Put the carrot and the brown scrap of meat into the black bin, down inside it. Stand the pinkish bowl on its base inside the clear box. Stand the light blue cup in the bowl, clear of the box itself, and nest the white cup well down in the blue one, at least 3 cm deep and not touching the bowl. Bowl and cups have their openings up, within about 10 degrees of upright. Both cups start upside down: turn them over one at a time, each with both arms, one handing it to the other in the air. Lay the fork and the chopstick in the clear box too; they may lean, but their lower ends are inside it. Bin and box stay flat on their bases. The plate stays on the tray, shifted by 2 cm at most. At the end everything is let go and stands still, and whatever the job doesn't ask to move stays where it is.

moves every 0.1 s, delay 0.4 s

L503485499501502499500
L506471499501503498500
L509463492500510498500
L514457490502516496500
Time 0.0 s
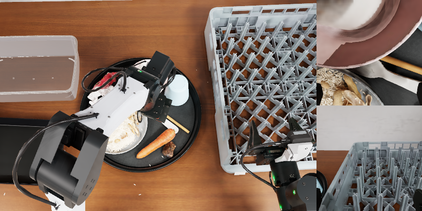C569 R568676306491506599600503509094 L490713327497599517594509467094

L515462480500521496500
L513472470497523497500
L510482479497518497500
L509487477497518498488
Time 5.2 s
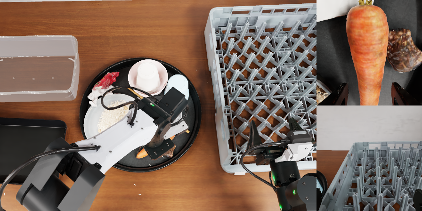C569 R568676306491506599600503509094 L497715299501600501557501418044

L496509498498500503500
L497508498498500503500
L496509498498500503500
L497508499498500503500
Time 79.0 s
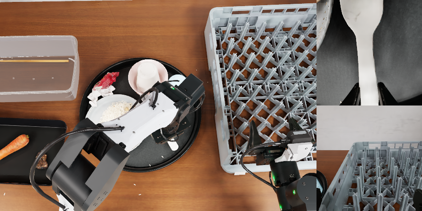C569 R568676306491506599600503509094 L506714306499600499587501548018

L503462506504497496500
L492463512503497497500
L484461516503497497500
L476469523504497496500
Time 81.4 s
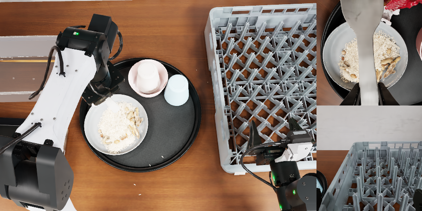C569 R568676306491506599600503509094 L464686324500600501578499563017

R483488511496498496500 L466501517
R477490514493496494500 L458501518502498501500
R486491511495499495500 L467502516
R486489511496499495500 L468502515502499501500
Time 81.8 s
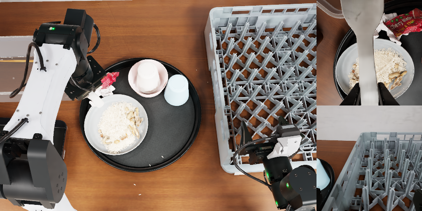C569 R563679307486515598599502514094 L454686327500600502576499565017

R482488513495498495500 L465501516502499501500
R476489516493496495500 L457501518503498501500
R482490512496498496500 L466502515
R482492512495498496500 L467502515502500501500
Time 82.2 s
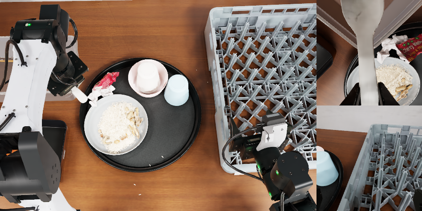C569 R555680311481525595598500520094 L443686331499600503574499568017

R479494513493497496500 L464502517502499501500
R474489516493496496500 L456502518503498501500
R481492512495497497500 L466503514
R480493511494497497500 L467503513502499500500
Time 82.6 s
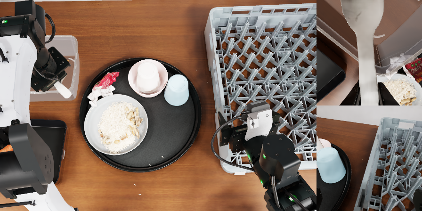C569 R548680314477536591597497525094 L431686334498600505571498570017

R477492513493496497500 L465502515502499500500
R471492515492495496500 L457502517502498500500
R478492512495496498500 L466504513
R477492512494496498500 L468508514502499500500
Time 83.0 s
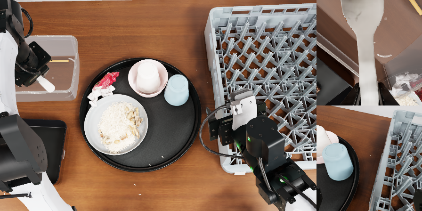C569 R541680318475546585595494531094 L420685338497600508569497572017

R474494512492495498500 L467511516503498500500
R467494515490493497500 L460514517503497500500
R474493511494495499500 L469513513502497499500
R473493511494495500500 L479524513499499497500
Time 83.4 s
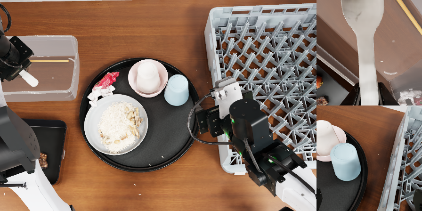C569 R534680322474556579593492536094 L408685341495599509567496574017

R471495510492494499500 L487533515497501496500
R466495514490493498500 L487543516495501495500
R473495510493494499500 L490536510495500495500
R471494511493494499495 L493535509496500496500
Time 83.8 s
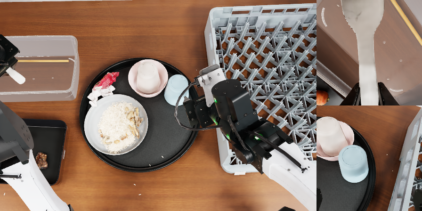C569 R527680326473565571591492541094 L398688344494599510564496576017

R468496511490493498495 L495535511498500496500
R464496514490492498500 L496538512497500496500
R461500516488491497500 L498540510497500496500
R460503516487490496500 L499536509498500497500
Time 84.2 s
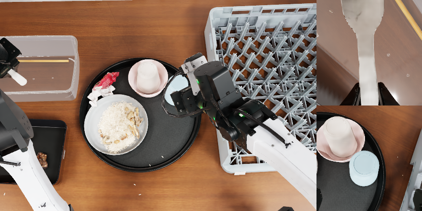C569 R520681330473573562588493547093 L395699348497600504565499576017

R467502513491491498500 L500523507
R472507511495492499500 L500520506
R477509509497494500500 L501521504
R478512509498495500500 L503523501499500497500
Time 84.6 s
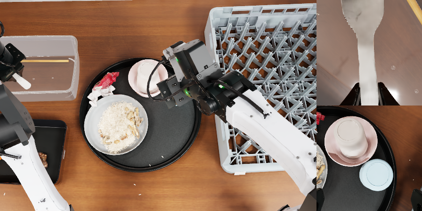C569 R512681334473582551585496552089 L394708349499600499565502576017

R481513507497496499500 L504523499498500497500
R485508504498497500500 L503519500498500497500
R487506504499497500500 L503516501499500497500
R489506503 L503514501499500497500
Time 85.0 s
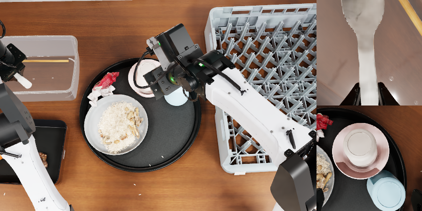C569 R504683340472586543582498557089 L393712351498600501565501576017

R489507503 L503514501499500497500
R490508503 L503515501499500497500
R489507504 L503514501
R488507505 L503514501499500497500
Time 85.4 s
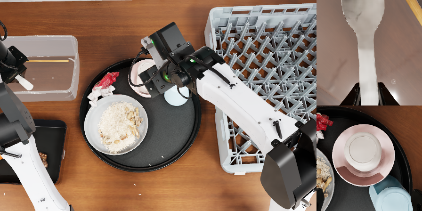C569 R501687342473588540581499558089 L394714351499600500565501576017

R489506504 L503514501499500497500
R490503502 L503514501499500497500
R491500502 L503515501499500497500
R491499502501498501500 L503515501499500497518
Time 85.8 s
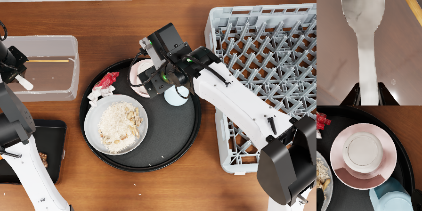C569 R500690343473588539581499558089 L394714351499600500565501576017

R491499502501498501500 L503513501499500497518
R491499502501498501500 L502511500499500498511
R491500501 L503510501
R491500501 L502510501
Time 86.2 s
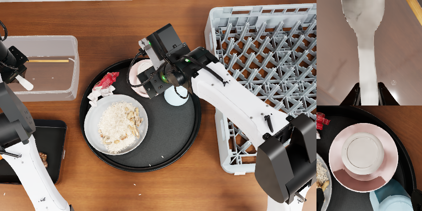C569 R500691343473588539581499558089 L394715351499600500565501576021

R493500501 L502510501
R495500502 L502510501
R495499502 L502510501
R496500501 L502509501
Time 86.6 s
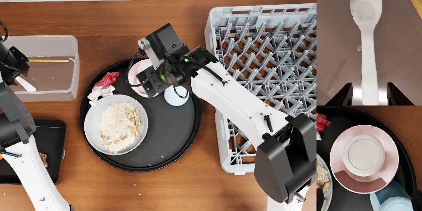C569 R499691343473588539581499559089 L394715351499600499565501576035

R495500501 L502509501
R496500501 L502509501
R496500501 L502509501
R496500501 L502509501
R496500501 L502508501
R496500501 L501504501
R496500501 L501501502
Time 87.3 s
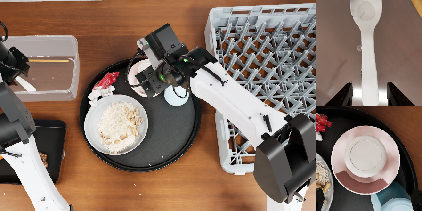C569 R499691343473588539581499559089 L394715351499600499565501576035

R496500500
R498500500
hold
hold
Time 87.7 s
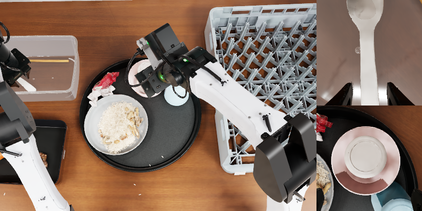C569 R498691343473588539581499559089 L394718350500600498565501576035

hold
hold
hold
R496506505
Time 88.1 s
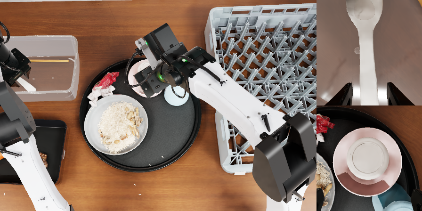C569 R498691343472588539580499560089 L394718351500600498565501576035

R493512509
R490518512
R491520512
R494513508
R495511506
R495509506
R495510506
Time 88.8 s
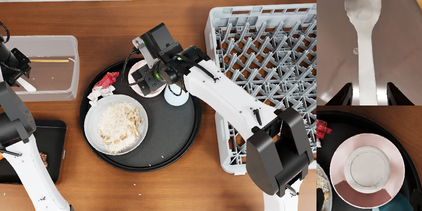C569 R495695347472588539580499560089 L394718351501600499565501576035

R497511504
R497509503
R497507503
R497506504
